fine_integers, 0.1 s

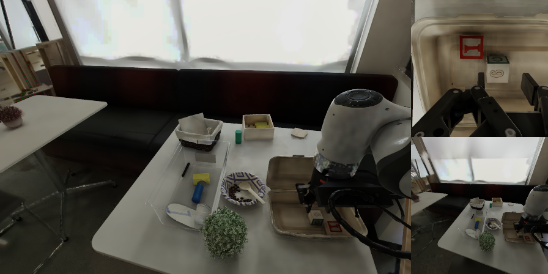R 304 -5 66, 1 -7 -100, 83 55 -3, 49. Camera 274 464 589, 56 -61 -56, -77 -63 -8
30392,-498,6611,14617,27341,-825,4872

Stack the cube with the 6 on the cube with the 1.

30217,-717,3586,14226,26793,-963,4936
